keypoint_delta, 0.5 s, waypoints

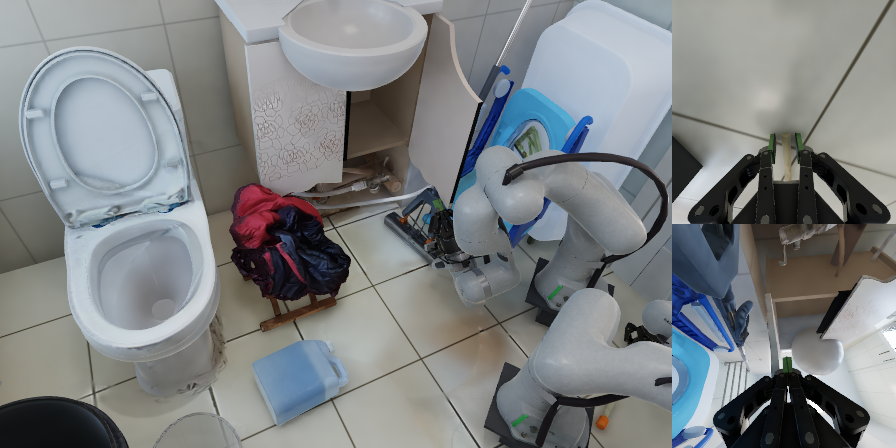R 360 999 1080, -40 -64 66, -87 2 -50, 0. L 979 1281 721, -6 100 -3, 74 2 -68, 34. Camera 1295, 3 72 70, 100 -4 0

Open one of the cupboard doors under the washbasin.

R512490499503500502503499502 L500497498503500496496501501
